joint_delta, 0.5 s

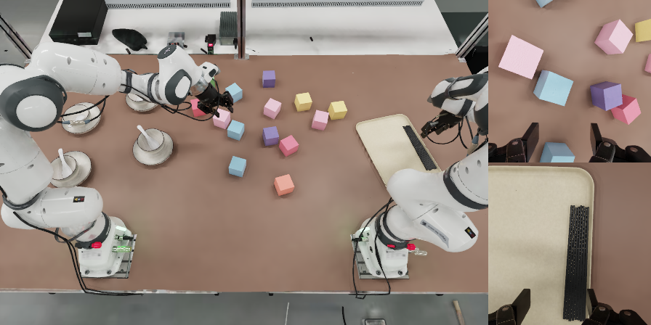R joints -57 4 22 -141 -1 143 -49, 398 -790 130, -1 2 -100, 26 -96 -2, 66. L joints 4 19 -47 -123 -15 154 -27, 456 71 194, 0 -46 -89, 1 -89 46, 59. Camera -242 -7 1119, 45 0 -89, 0 -100 0

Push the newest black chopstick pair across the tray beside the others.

R500468500492507487498501 L500500500500500500500501
